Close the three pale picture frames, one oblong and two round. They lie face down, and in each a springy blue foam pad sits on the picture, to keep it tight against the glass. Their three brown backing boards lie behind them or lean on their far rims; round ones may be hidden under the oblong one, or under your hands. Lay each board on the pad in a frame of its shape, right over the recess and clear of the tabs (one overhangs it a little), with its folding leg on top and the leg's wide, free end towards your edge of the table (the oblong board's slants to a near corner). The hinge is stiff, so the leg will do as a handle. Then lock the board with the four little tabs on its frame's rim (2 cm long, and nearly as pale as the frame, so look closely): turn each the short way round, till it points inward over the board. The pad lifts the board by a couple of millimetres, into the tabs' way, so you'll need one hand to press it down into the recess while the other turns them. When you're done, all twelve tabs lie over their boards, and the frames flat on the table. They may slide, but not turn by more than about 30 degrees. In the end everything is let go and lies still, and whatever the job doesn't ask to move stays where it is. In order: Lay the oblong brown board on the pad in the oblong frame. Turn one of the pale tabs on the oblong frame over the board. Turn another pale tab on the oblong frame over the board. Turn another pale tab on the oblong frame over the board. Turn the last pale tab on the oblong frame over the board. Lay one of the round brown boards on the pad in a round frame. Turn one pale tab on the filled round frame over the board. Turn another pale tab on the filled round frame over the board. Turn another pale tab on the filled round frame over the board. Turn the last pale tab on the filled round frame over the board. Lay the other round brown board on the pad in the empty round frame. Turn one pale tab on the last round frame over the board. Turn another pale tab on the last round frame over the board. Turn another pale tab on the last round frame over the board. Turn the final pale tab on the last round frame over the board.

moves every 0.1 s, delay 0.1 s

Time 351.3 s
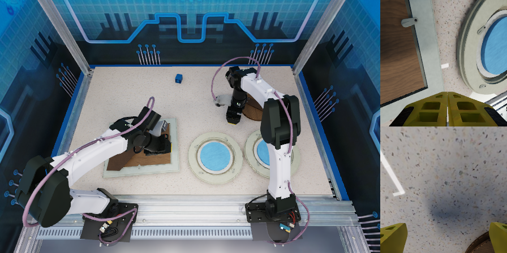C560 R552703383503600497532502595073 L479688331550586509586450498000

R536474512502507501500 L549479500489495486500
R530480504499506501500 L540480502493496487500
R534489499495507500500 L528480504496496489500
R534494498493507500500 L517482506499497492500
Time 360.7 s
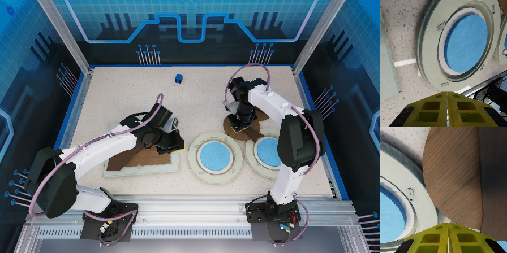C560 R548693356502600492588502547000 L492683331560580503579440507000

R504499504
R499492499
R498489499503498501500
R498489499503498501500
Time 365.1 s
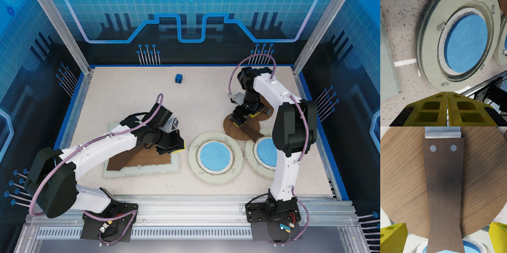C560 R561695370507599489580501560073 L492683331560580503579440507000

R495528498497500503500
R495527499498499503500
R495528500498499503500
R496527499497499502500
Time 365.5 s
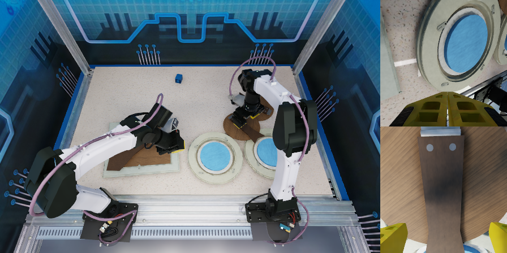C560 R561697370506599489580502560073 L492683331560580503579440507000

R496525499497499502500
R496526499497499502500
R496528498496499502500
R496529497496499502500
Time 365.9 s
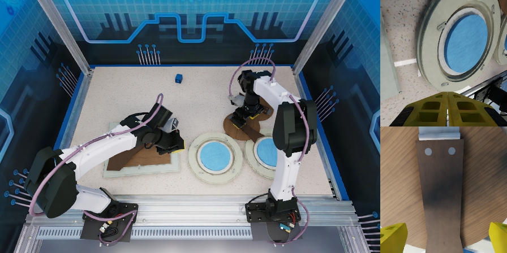C560 R560698370506599491580501560073 L492683331560580503579440507000

R496528497496499502500
R496525496496499502500
R496523497496499502500
R496523497496499502500
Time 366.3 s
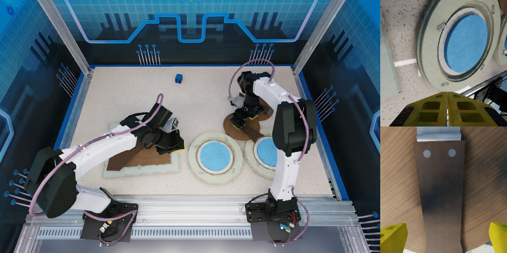C560 R560700370506599491580501560073 L492683331560580503579440507000

R496523496496499502500
R496523496496499502500
R497519496496499502500
R497511499
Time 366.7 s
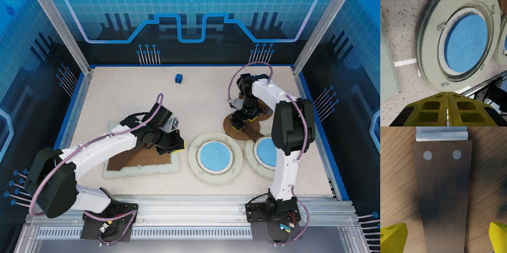C560 R560704369505599488580503561073 L492683331560580503579440507000

R498503501
hold
hold
hold
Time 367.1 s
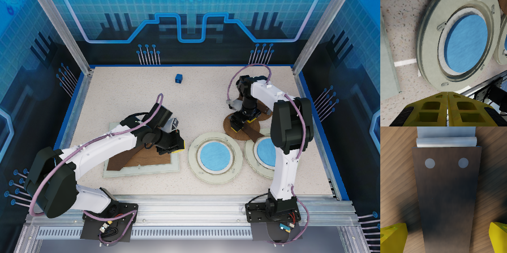C560 R559706370504599487579505561073 L492683331560580503579440507000

hold
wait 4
R501500499500501499460
R501501499500501499460
R501501499500501499460
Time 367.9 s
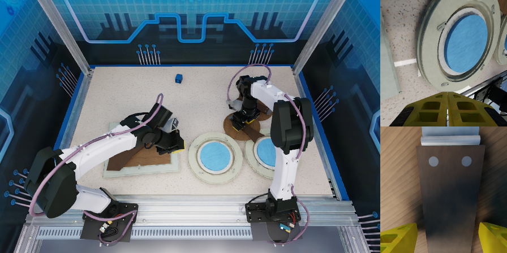C560 R559706369504599487579505561047 L492683331560580503579440507000

R500501500500500500461
R500501500500500500462
R500501500500500500462
hold
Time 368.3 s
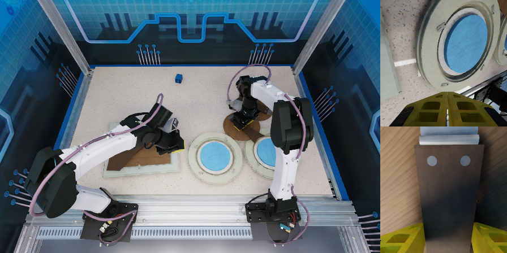C560 R559706369504599487579505561039 L492683331560580503579440507000

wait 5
R501495500
R501488499
R500478499
R500468499
R495462494501503500490
R491458489502505500490
R482460478503509499490
R474460470505512500490
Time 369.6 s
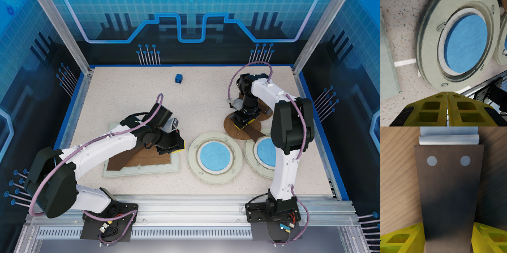C560 R559702368504599486581505559039 L492683331560580503579440507000

R477468473504510500490
R476475471503512500490
R475480471504515500490
R480483475503513500490
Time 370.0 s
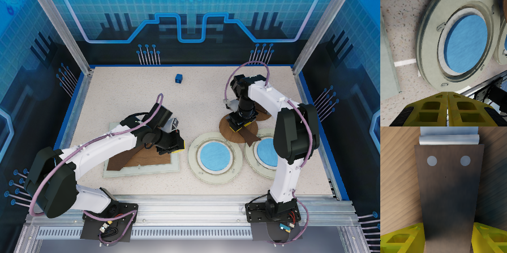C560 R552696360504599488586503552039 L492683331560580503579440507000

R474482476506513501490
R472483478508516502490
R477486480508514502490
R472487480509515502490
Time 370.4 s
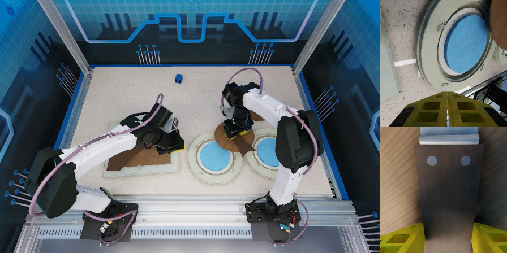C560 R546695350505599487591501542039 L492683331560580503579440507000

R470488481510517503490
R473489484509516503490
R471488482509517503490
R471489482510518504490
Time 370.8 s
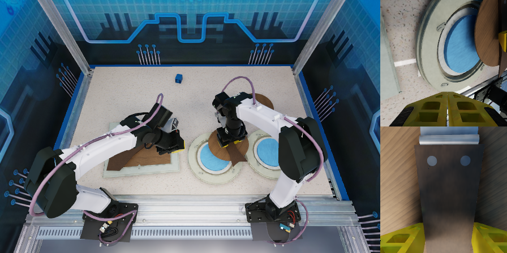C560 R538696341505599490595498530039 L492683331560580503579440507000

R474489483509516504490
R475492485509514504490
R478494491508514504490
R480496492508512504490
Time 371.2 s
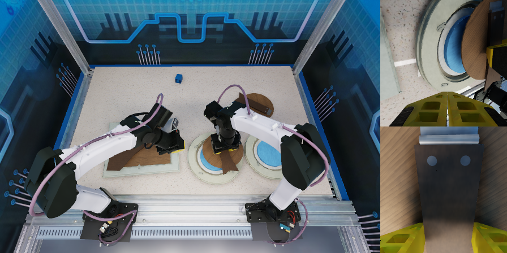C560 R531697333504600493598497519039 L492683331560580503579440507000

R484498497507509504490
R487498501507506504490
R488498504507504504490
R489498504507502504490
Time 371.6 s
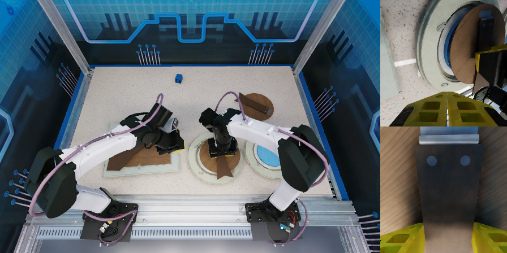C560 R529700331504600494599497513039 L492683331560580503579440507000

R490496504506502503490
R491497504505501503490
R491497505505501503490
R492500504505501503490
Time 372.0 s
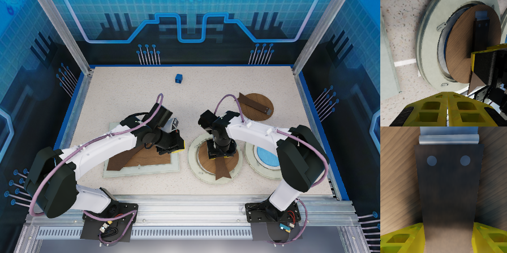C560 R528702330503600495599498512039 L492683331560580503579440507000

R492499503504501502490
R492497504504500502490
R492495504504500502490
R493495504504500502490
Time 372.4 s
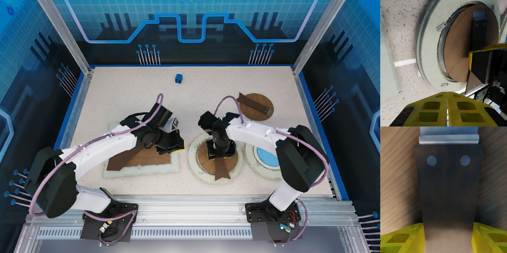C560 R528703330502600496599498511039 L492683331560580503579440507000

R493495504504500502490
R494495503504500501490
R495495503503500501490
R497495503
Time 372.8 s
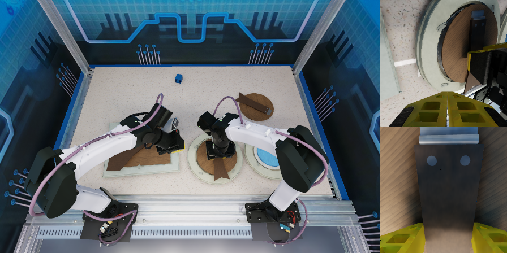C560 R526703330501600497599499512039 L492683331560580503579440507000

R499495505
R499495505
R499495504
R499496504
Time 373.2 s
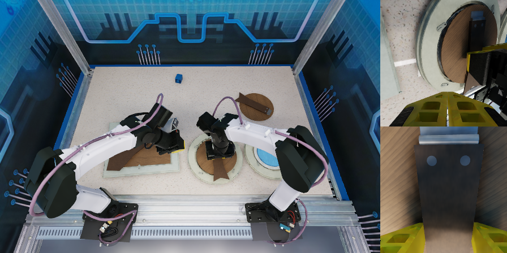C560 R526703330502600497599499511039 L492683331560580503579440507000

R498496504
R498496503
R498496503
R498496502
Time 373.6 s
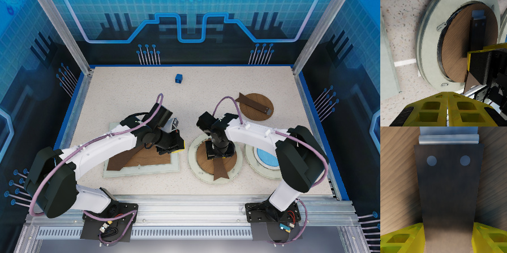C560 R526702331502600498599499511039 L492683331560580503579440507000

R499498502
hold
hold
hold
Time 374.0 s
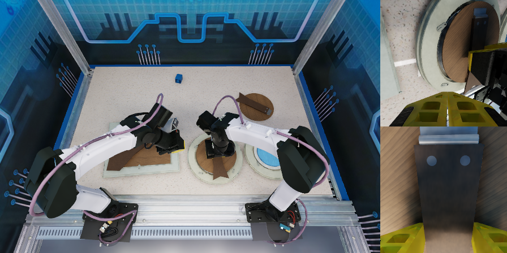C560 R526702331501600499599499511039 L492683331560580503579440507000

R499501498
R498502497500501500490
R498503497
R498503498
R499504498
R500504498
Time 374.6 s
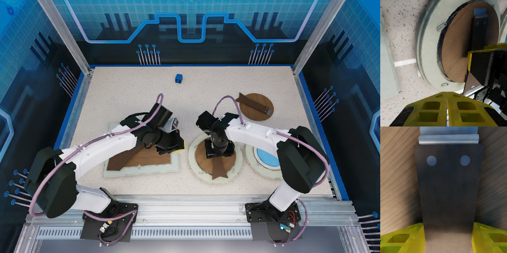C560 R525702331500600500599500510039 L492683331560580503579440507000

R500504497
R500505497
R500505497
R501506497
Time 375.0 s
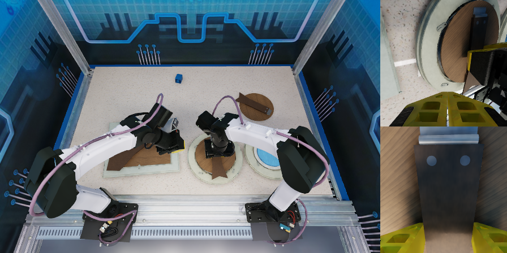C560 R525702331500600500599500510039 L492683331560580503579440507000

R502506497
R503507496
R503508496
R503509496
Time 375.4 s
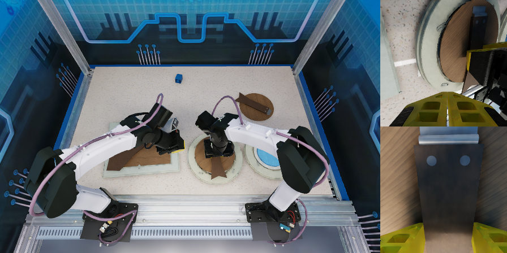C560 R524702332499600501599501510039 L492683331560580503579440507000

R504510495
R504511495498500498490
R505511495497500498490
R504509495498500498490
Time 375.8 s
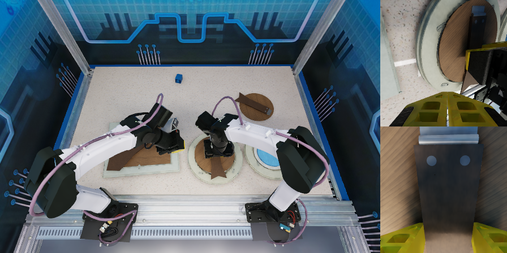C560 R524702332499600501599501510039 L492683331560580503579440507000

R504509495497500498490
R505509495497500498490
R505509495497500498490
R504508495497500498490
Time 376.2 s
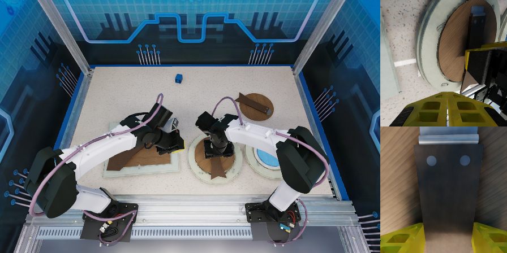C560 R524703332499600501599501510039 L492683331560580503579440507000

R503506497
R503506497
R503506497
R503505497
R503503497
R503500496
R504499496
R504499495
R504499495
R504499495
R504500495
R504501495
R504502496
R504502496
R504503496
R504504496
R504505496
R504505495
R504505495
R504505496
R504504496
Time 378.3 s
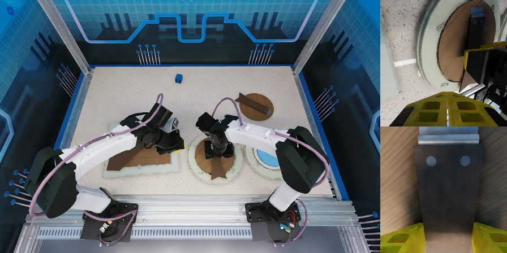C560 R524703331499600501599501510039 L492683331560580503579440507000

R504504496
R504504495
R504504496
R504504496
R504503496
R504498496
R504493496
R504492496
R504490496
R504490496
R503491496
R504491496
R504490496
R504491497
R503491496
R502491497
R499492501
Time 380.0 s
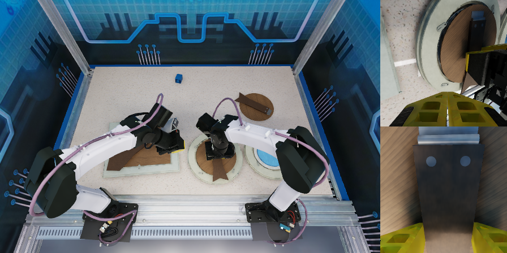C560 R526703329502600498599498510039 L492683331560580503579440507000

R495493506503499502490
R494494507504499503490
R495496506503499503490
R496497505503500503490
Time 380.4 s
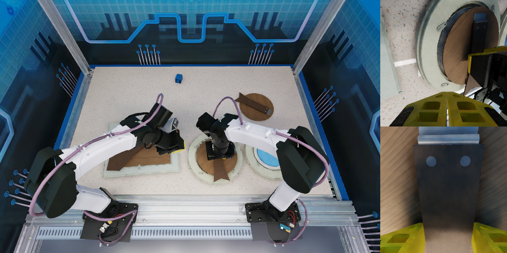C560 R527702329503600497599497510039 L492683331560580503579440507000

R495497504503500502490
R495497504503499502490
R496497504502500502490
R496497504502500502490
R496498504
R497499503
R498500502
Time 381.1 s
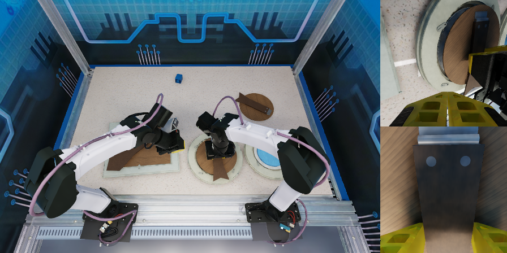C560 R526701330501600499599499510039 L492683331560580503579440507000

hold
hold
hold
hold
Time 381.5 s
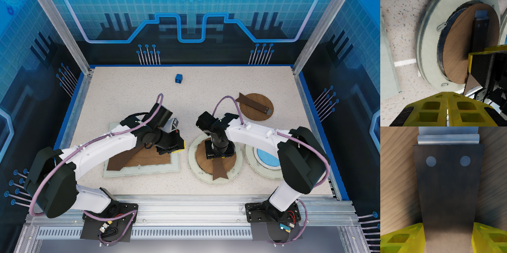C560 R525701330501600499599499510039 L492683331560580503579440507000

R501502499
R501503499
R501504499
R502505498
R502505498
R503506497
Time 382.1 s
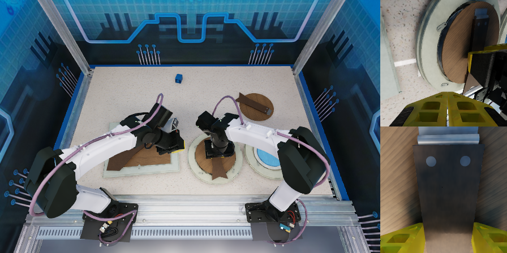C560 R525701331500600500599500510039 L492683331560580503579440507000

R504506496
R504507496
R504507496
R505507495
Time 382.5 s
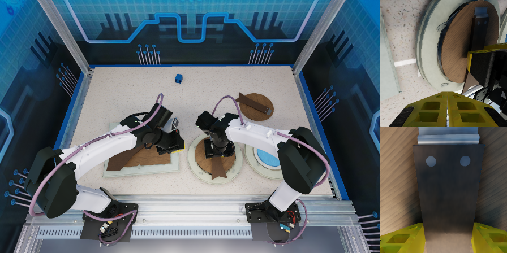C560 R524701331499600501599501510039 L492683331560580503579440507000

R505508495
R505508495
R505509495
R505509495
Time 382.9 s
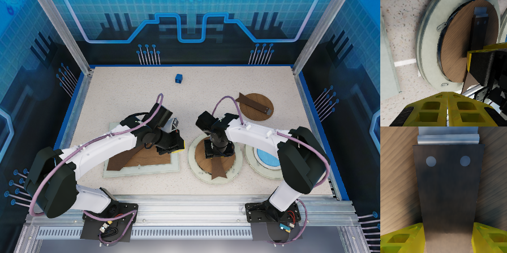C560 R525702331500600500599500510039 L492683331560580503579440507000

R503508497
R502507498
R502508498
R503509498
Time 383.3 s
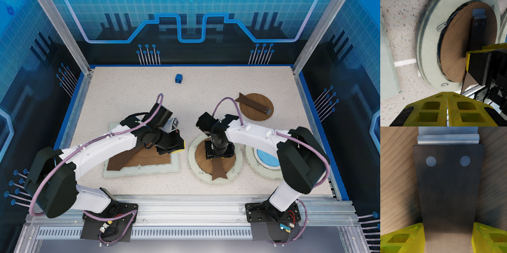C560 R525703331500600501599500510039 L492683331560580503579440507000

R503508497
R502507497
R502506498
R503506498
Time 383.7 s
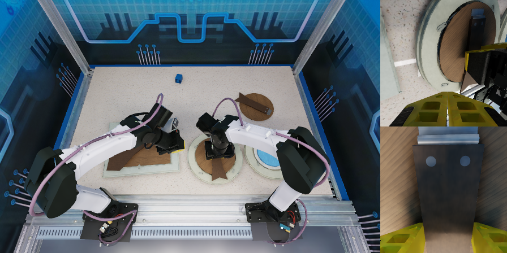C560 R525703331499600501599501510039 L492683331560580503579440507000

R503506497
R503506497
R502505498
R501504499
R501503499
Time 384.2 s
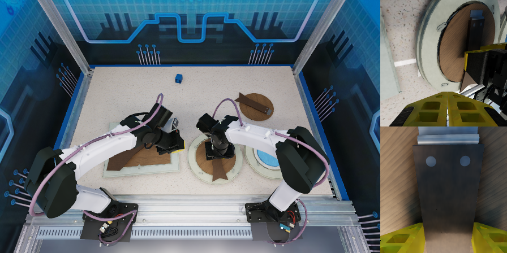C560 R526704330500600500599500510039 L492683331560580503579440507000

R500502500
R500502500
hold
hold
hold
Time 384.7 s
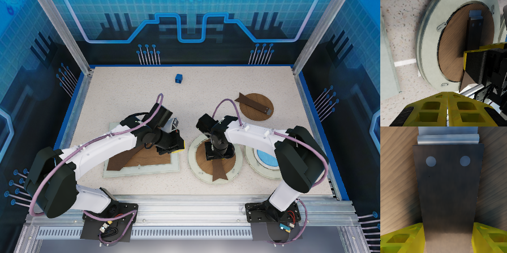C560 R526705330501600499599500510039 L492683331560580503579440507000

hold
R501500500500500500514
R501500500500500500511
R500500499500500500510
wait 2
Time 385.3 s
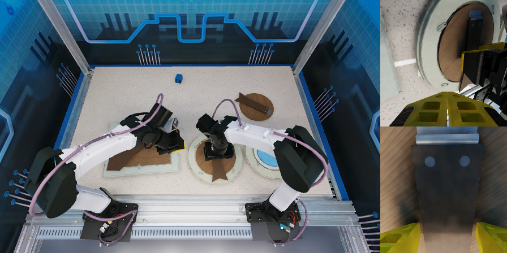C560 R526705330501600499599499510050 L492683331560580503579440507000

hold
R501484500
R501469500
R501464500
R504466505501495501500 L511510500501500499500
R510473509501490501500 L523519499502499498500
R512479509500489500500 L526522500502499497500
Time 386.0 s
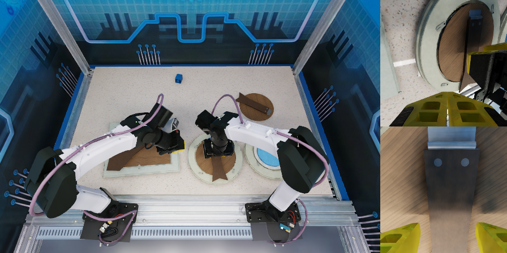C560 R525700331501600499599499513050 L493683331561580503579439506000

R514483515500485500500 L529527501503497497500
R514487519501482501500 L532526506505496496500
R513489517501483501500 L530522507505496495500
R513493518500481500500 L532523507505495495500
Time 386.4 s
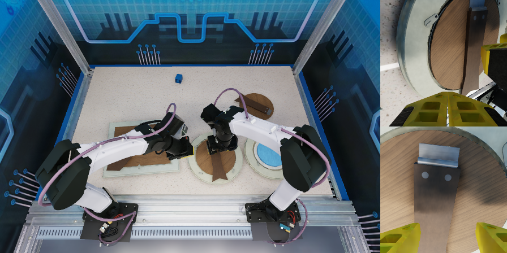C560 R530698337501600499596499527050 L503693328561579502579439504000

R512495520500479500500 L533523508505494494500
R510496519500482500500 L530520507505495494500
R513497521500480500500 L520518507504496495500
R514496524501477500500 L510514508504496496500
